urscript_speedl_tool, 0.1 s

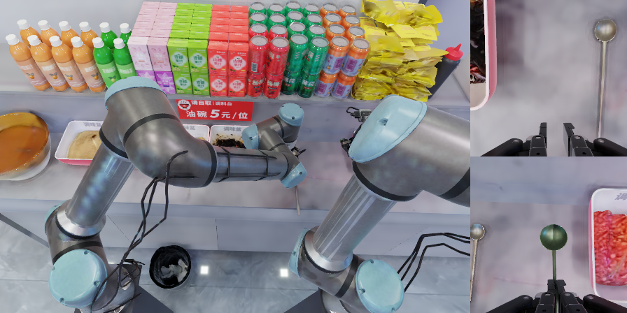R 459 890 620, -1 99 16, 100 0 2, 5. L 186 953 573, 0 100 -6, 100 -1 -2, 23. Camera 1052, 2 83 56, 100 -3 0

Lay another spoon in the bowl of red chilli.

speedl(in_tool([0.007, 0.059, 0.001, 0.00, -0.08, 0.02]), a=5) # right
rq_move(255) # right
speedl(in_tool([-0.001, 0.057, 0.023, 0.02, 0.06, 0.00]), a=5) # left
rq_move(187) # left
